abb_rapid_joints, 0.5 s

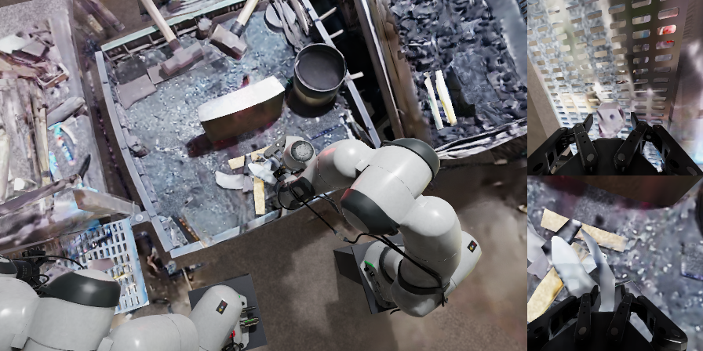R joints 28 38 2 -136 9 179 -6, 435 -59 41, 8 7 -99, 43 -90 -2, 51. L joints 42 20 20 -116 -2 123 -27, 246 779 254, -18 -13 -98, 98 -3 -18, 81. Camera 198 92 1304, 18 -5 -98, -25 -97 0
T_ROB_R: MoveAbsJ [28.4,37.9,2.0,-135.9,9.3,179.4,-5.7], vmax, fine, tool0;
T_ROB_R: g_MoveTo 51.0;
T_ROB_L: MoveAbsJ [41.8,20.0,19.9,-116.3,-1.9,122.6,-27.0], vmax, fine, tool0;
T_ROB_L: g_MoveTo 80.7;

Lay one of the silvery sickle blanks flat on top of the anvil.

T_ROB_R: MoveAbsJ [27.9,39.5,2.6,-134.0,9.4,179.2,-5.7], vmax, fine, tool0;
T_ROB_L: g_MoveTo 80.4;
